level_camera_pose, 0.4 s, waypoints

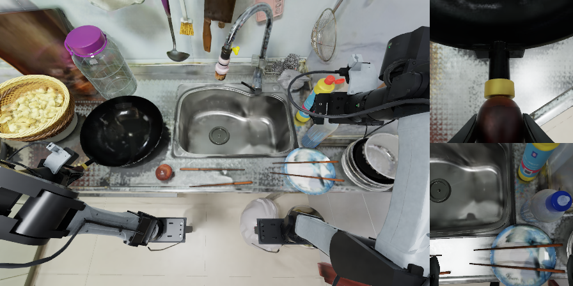R 288 399 268, 1 88 48, 100 1 -3, 98. L -498 617 180, 20 89 41, 83 6 -55, 32. Camera 709, -2 91 42, 100 2 0
R572600317501588548600501497098 L376654295520589541583506445032

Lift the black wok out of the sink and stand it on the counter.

L378657295527587542584500445000
